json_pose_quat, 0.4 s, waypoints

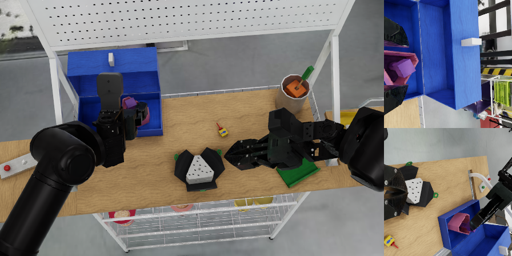R 482 -64 227, 18 75 -63, 97 -26 -2, 0. L 660 168 202, 73 -9 -68, -11 -99 1, 56. Camera 146 60 1100, 43 -5 -90, -11 -99 0
{"right": {"position": [0.482, -0.064, 0.227], "rotation": [0.270, -0.719, -0.547, -0.334], "gripper": 0.000}, "left": {"position": [0.660, 0.168, 0.202], "rotation": [0.025, 0.916, -0.051, 0.397], "gripper": 0.056}}

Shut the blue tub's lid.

{"right": {"position": [0.510, -0.077, 0.175], "rotation": [0.334, -0.647, -0.593, -0.344]}, "left": {"position": [0.709, 0.193, 0.269], "rotation": [0.010, 0.895, -0.022, 0.445], "gripper": 0.028}}
